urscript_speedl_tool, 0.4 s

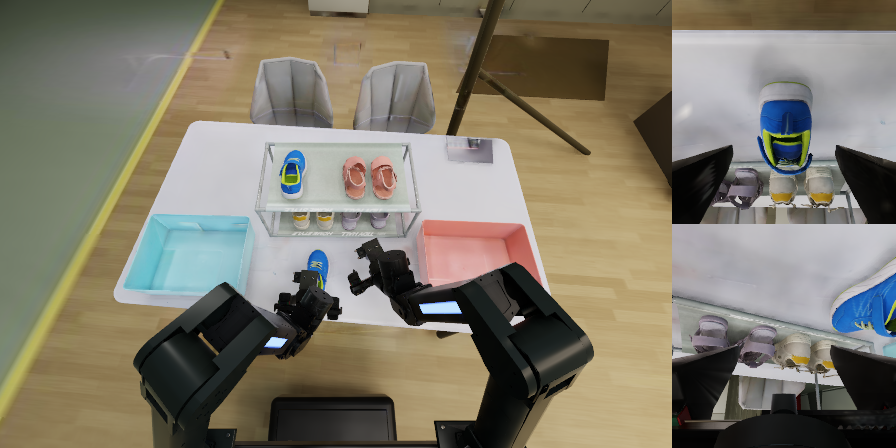R 94 730 234, -28 77 58, -91 -1 -42, 83. L -68 764 152, 5 85 52, -100 1 8, 81. Camera 859, 0 89 45, 100 0 0

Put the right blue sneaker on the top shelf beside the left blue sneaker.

speedl(in_tool([0.000, 0.000, 0.000, 0.00, 0.00, 0.00]), a=5) # right
rq_move(0) # right
speedl(in_tool([0.003, -0.001, -0.001, 0.00, 0.00, 0.00]), a=5) # left
rq_move(6) # left
